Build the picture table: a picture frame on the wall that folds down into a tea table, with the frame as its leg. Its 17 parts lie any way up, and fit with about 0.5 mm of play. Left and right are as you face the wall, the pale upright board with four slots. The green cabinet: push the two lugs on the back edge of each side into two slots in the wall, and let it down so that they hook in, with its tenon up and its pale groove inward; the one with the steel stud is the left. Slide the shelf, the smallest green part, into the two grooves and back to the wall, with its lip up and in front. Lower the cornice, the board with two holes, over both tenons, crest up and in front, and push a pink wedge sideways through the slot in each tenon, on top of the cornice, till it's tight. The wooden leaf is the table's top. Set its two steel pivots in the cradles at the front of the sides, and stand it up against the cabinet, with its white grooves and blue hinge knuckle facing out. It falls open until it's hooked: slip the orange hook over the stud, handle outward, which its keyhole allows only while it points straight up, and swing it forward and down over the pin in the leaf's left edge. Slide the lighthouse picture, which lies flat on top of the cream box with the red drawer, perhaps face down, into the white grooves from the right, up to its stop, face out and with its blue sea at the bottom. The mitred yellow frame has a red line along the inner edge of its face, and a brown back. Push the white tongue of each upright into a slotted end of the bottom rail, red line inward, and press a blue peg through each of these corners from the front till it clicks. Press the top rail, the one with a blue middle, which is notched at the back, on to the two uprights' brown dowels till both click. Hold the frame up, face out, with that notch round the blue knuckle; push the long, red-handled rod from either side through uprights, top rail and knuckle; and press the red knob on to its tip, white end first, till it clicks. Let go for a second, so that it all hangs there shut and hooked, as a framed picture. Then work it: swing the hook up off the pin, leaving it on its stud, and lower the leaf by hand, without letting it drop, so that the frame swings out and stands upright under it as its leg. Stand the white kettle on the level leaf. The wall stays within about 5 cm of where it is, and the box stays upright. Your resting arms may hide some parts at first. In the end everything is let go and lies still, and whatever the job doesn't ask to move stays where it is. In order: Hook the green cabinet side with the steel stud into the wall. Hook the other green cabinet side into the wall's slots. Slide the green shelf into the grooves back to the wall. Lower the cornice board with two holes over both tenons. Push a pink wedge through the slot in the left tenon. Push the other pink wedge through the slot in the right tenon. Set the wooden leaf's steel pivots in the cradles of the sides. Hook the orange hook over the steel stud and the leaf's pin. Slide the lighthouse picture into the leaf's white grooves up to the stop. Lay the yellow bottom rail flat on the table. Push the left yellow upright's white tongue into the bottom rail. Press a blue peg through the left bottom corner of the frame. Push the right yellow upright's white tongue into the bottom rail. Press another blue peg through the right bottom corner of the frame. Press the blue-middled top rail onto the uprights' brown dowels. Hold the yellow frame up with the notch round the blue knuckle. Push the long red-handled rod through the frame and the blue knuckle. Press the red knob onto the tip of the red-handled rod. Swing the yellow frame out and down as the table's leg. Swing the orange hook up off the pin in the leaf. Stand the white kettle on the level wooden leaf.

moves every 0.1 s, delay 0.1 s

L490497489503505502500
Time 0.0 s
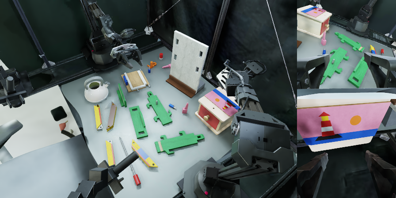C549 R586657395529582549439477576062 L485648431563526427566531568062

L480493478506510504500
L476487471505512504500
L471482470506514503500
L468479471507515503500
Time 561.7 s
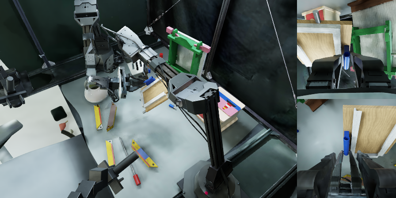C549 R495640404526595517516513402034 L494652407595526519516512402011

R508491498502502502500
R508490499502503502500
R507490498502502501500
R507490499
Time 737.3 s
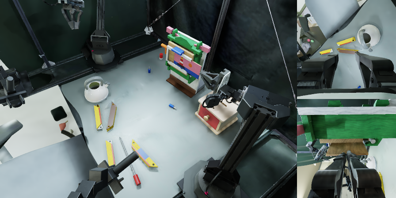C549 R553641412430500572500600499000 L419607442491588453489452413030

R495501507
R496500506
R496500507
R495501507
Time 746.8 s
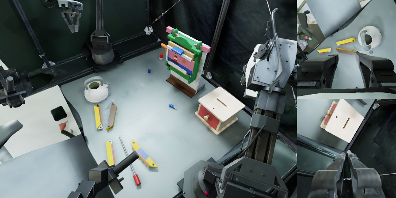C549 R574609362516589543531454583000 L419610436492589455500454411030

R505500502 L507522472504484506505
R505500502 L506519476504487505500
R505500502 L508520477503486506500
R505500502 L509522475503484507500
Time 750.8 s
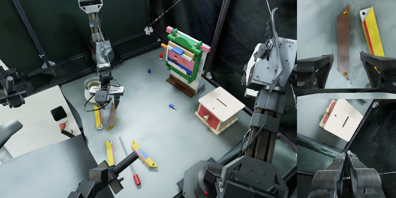C549 R575609363517589543531454583000 L452685396499596474600501500047

L503496501
L503496501
L502495501
L503495501
L502494501
L503495501
L503494500
L503494500
L502495501
L503495501
L502496501
L502495501
L503502499
L503508498
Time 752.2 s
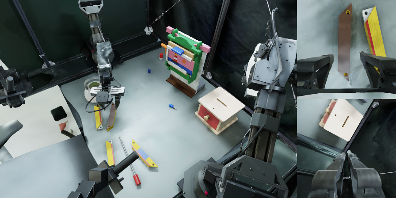C549 R575609363517589543531454583000 L452686395499596474600501501047

L503510497499501500500
L503508498
L503505498
L503503498
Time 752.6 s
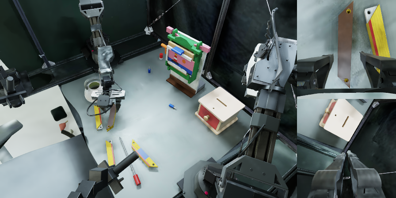C549 R575609363517589543531454583000 L452691394499597474600502501047

L503502499
L503501498
L503502498
L503501498
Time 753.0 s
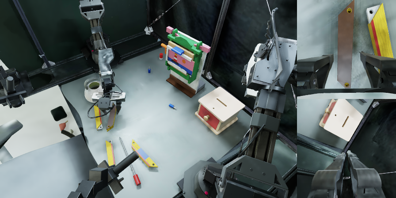C549 R575609363517589543531454583000 L453694394499597474600502501047

L503498499
L503495499
L503495499
L503494499
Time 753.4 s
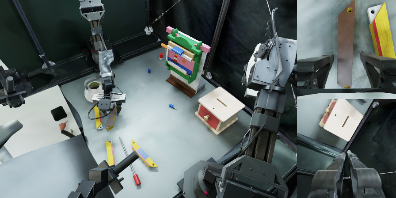C549 R575609363517589543531454583000 L453695394499597474600502501047

L503494499
L502494500
L503494499
L502494500
L502493499
L503493499
L503493499
L502493499
L502493500
L502494500
L502491499
L503488499497499499500
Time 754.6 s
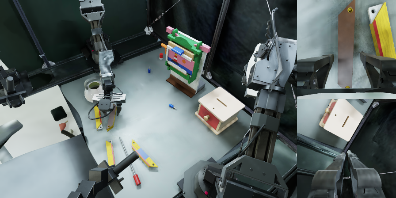C549 R575609363517589543531454583000 L453695394499597474600501500047

L502488498497499499500
L502489499
L502492499
L502492499
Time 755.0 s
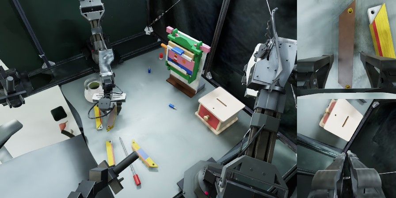C549 R575609363517589543531454583000 L453694394499596473600501501047

L501495499
L501498499499500500500
L500498500
L501497499
L501497499
L501498500
L501497500
L501497500
L501497500
L501497500
L501498500
L501498500
L500497500
hold
L501497499
L501498500
L501497499
L501497499
L500497500
hold
L501498499
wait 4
L500497499
L500497500500500500460
L500498500500500500460
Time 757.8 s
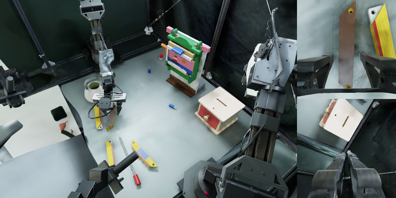C549 R575609363517589543531454583000 L453694394499596473600501501034

L500498499500500500466
L500498499499500500475
L500498499499500500475
L501498499499500499475
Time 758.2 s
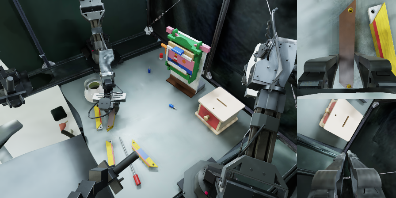C549 R575609363517589543531454583000 L453694394499596474600501501026

L500498498
L500498499
L499498499
L499498498
L499498499
L499497499
L500498499
L499497498
L499498499
L500498499
L499498499
L499498499
L499498499
L499498499
hold
L499498499
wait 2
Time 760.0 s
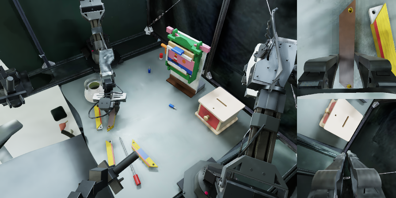C549 R575609363517589543531454583000 L453694394499596473600501500026

R489509506497497506514 L499488499
R479519512494495512507 L499477499
R479521512494495513500 L499476499
R474522512493494514500 L501475499501501498490
R469523512492494516500 L503474500503503496490
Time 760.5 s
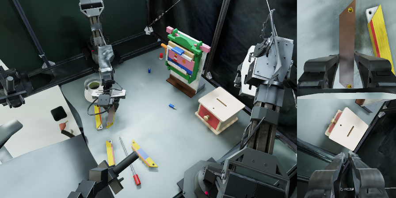C549 R569615366503593538532463587005 L453688395500597474600501501026

R473519510493495514500 L502479499503503497490
R471518508493495515508 L505486502506506493490
R467520508492494517508 L509491506509508489490
R473516506493495513500 L507493505508507490490
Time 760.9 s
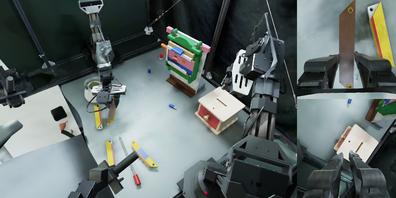C549 R559622370484594529532478592011 L456683398506598482600493495026

R470515505493495514505 L510493504509507489490
R466516505491496517500 L514492506511507486490
R474512503493497513500 L511495504508505490490
R472510502493497514500 L513494504509505488490
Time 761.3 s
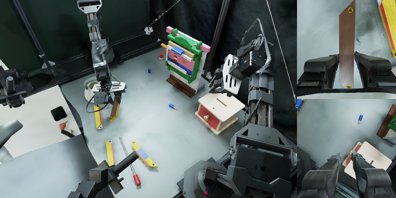C549 R550627372467593519531492595016 L460680401519598492597480486026

R467512502491496517500 L517491505511505485490
R460512502489495521508 L521485505512506481490
R459511501488496522508 L522482503512506480490
R460508501488497521509 L523478502511504479490
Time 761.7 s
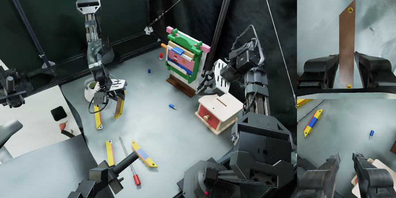C549 R540632374447585506527510596023 L467675403537593502591464477026

R461507500488497521505 L523475500510503478490
R462504499487498521507 L523471499509502477490
R462502499487498521505 L522469498508502477490
R464500499486499521507 L519465496507501476490
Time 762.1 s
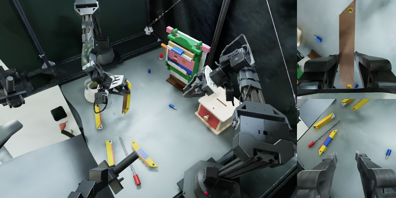C549 R528635375429570493521530593032 L475665404560579510578445470026

R465498499486499521505 L517463495506500476490
R468497500486500521507 L514460493504500476490
R470495501486501521505 L512458493503500476490
R479495500491500514500 L507471494502500483490
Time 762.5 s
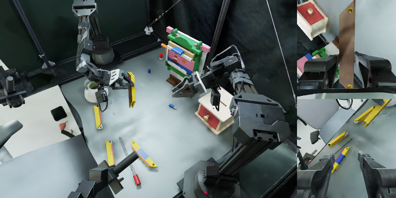C549 R518636376414549483512550586040 L480652404579559514560428466025

R481495500491501514505 L504469493501499483490
R479494501489501516505 L505464493500498480490
R482494501490501513500 L502471493500499484490
R482494502490501513500 L499469493499499483490
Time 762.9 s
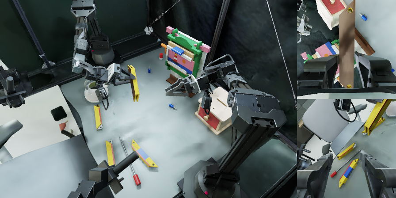C549 R512636377408533480505560580045 L482641403589543516546418466025

R482493504489502515500 L499464493498498481490
R485494502490502513500 L498469494498498484490
R485494503489502514500 L498483495499499490490
R483493505487503516500 L498493495500500495490
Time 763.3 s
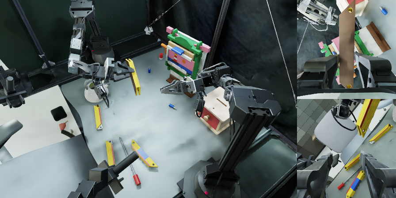C549 R508636380403517480498570572045 L482632402594529517533412467025

R482495508485504517500 L499497496
R483495510484505518500 L499498496
R486497512483506518500 L499498496
R488498513483507518500 L498499496
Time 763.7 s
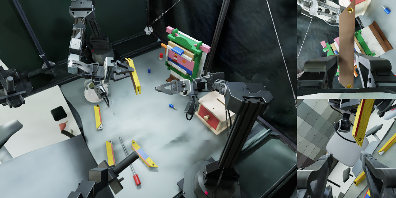C549 R503637384401495486487581558045 L482632402594529517533412467025

R491498511486506515500 L498499496
R493497508489504512500 L498499496
R495498507491504510500 L498499496
R495499507491504509500 L498499496
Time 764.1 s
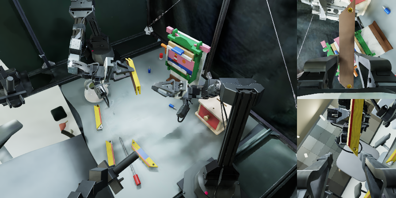C549 R501639389402479495479586547045 L482632402594529517533412467025

R496498505492504508500 L498499496
R497498504493503507500 L498498496
R497498503494502507500 L499499497
R497498503494502507500 L499499498
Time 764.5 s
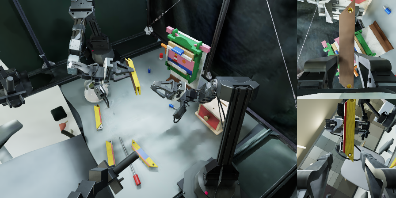C549 R501640392404473502476588540045 L482632401595528517532411467025

R497498502494502506500
R497499503493502506500
R498497501496502505500
R498495498498500503500
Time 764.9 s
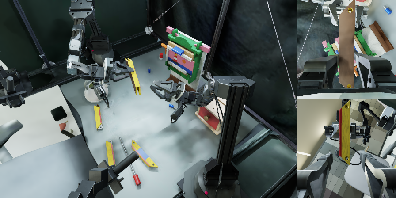C549 R500642394406468507473589535045 L482632401595527517532411467025

R498493496
R498493496
R498493496
R498493496
R498492496
R498493496
R499493496
R498493496
R498494496
R499493496
R498492496
R498493496
R491490497
R486488499
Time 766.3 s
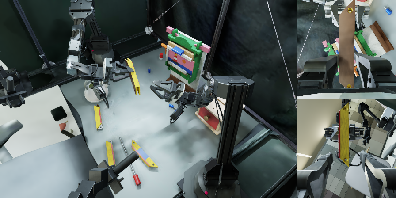C549 R500642394406468508472590534045 L482632401595527517531411467025

R483486498
R487486498502499502500
R490484499503499502500
R491483500503500502500
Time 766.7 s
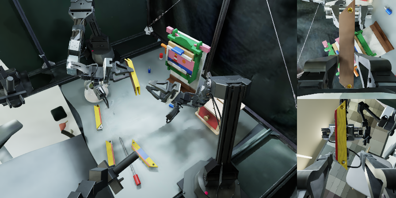C549 R495642394406468508472590533045 L482632401595527517531411467025

R490483500503500502500
R490482499503499502500
R491482499503499502500
R490481499504499502500
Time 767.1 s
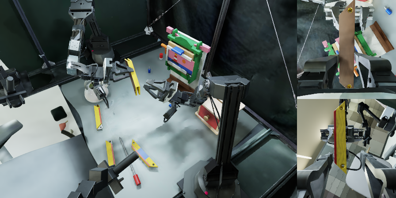C549 R493641395406468508472590533045 L482632401595527517531411467025

R492482499503499502500
R495483498503499502500
R498484499503500502500
R498485498503500502500
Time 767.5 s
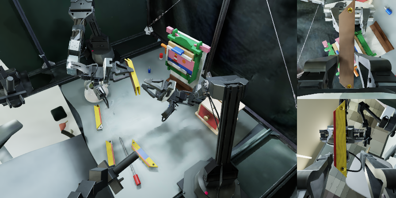C549 R491641395406468508472590533045 L482632401595527517531411467025

R498485497503499502500
R499485498503499502500
R498485498503499502500
R498485497503499502500
R499485497503499502500
R499485498503500502500
R499484498503499502500
R499485497503499502500
R498485497503499502500
R499485497503499502500
R493477497504499503500
R487468495505499504500
R488470495505499504500
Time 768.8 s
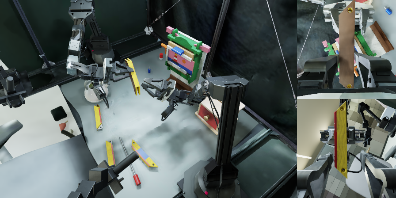C549 R490639395406467508472590534045 L482632401595527517531411467025

R493477496504499503500
R498483497503499502500
R499483498503499502500
R501486498503500502500
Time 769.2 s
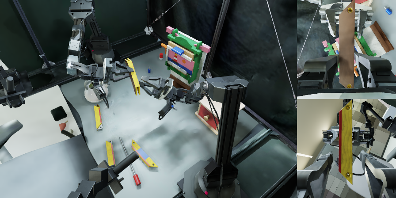C549 R488637395406467507471589535045 L482632401595527517531411467025

R502490499502500502500
R503493499
R503495499502500501500
R504498500500500500500
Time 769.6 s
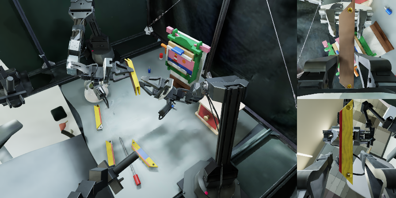C549 R488637394406467506471589535045 L482632401595527517531411467025

R504497500
R503495500
R502494499
R501493499
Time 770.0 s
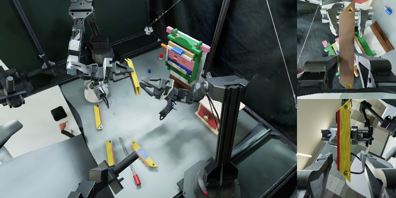C549 R489638395406468506472590534045 L482632401595527517531411467025

R502493499
R502492499
R502492499
R502492499
R502492499
R502492499
R502493499
R502492500
R502492499
R502492499
R502492499
R502492499
R502492499
R503488500502501503500
R504484499502501504500
R504484499502501504500
R503486499502501503500
R503486499502501503500
R503487498502500502500
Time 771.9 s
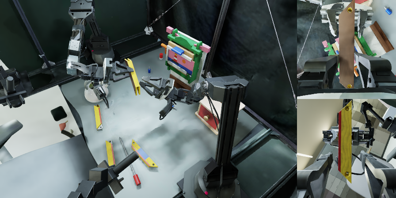C549 R489637395406466507471589535045 L482632401595527517531411467025

R502490498
R501492498
R501492498
R502491498
R502491499
R501491498
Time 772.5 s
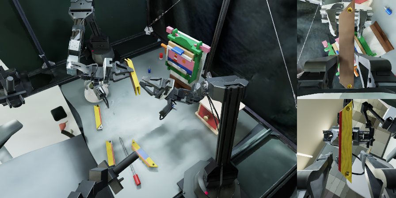C549 R489637395406466507471589535045 L482632401595527517531411467025

R502491499
R501492498
R501491498
R502491499
R501491498
R502492499
R501491498
R501492498
R501491498
R496490499
R492488500
R493488499
R491486498
R491486499
R490484499
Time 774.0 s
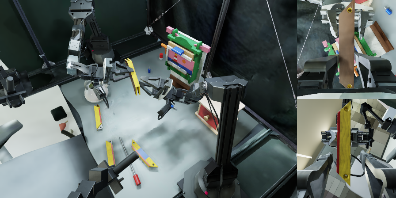C549 R487637396406467508471589535045 L482632401595527517531411467025

R490484499
R490484499
R490483498
R492484498
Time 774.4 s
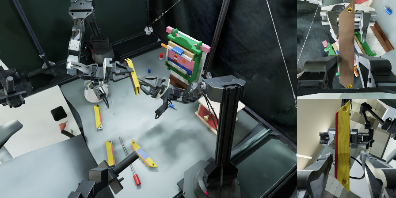C549 R484637396406467508471589535045 L482632401595527517531411467025

R495483498
R497484498
R499484498502499502500
R499484497502499502500
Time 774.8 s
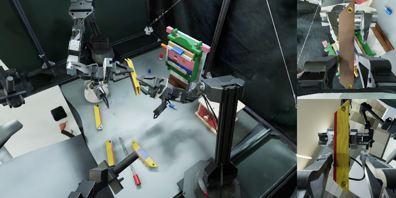C549 R483637396406467508471590534045 L482632401595527517531411467025

R499484497503499502500
R498484497503499502500
R499484497503499502500
R499484497503499502500
R499484497503499502500
R499485498503499502500
R499484497503499502500
R499484497502500502500
R499484498503500503500
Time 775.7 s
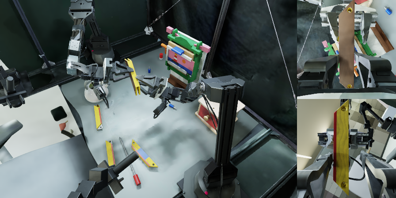C549 R483637396406468508472590534045 L482632401595527517531411467025

R499484497503499503500
R499485497502499503500
R499485497502499502500
R498480495503499503500
R498474494504498504500
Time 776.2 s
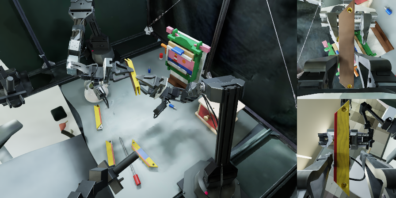C549 R483636396406467508472590534045 L482632401595527517531411467025

R498474494504498504500
R498478495503499504500
R498481496503499503500
R499482496503499503500
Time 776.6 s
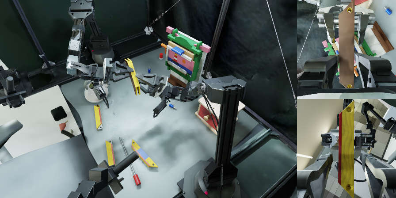C549 R483634396406466507470589535045 L482632401595527517531411467025

R499486496503499502500
R499489497
R500491498502500502500
R500494498501500501500
R500493499
R500492498
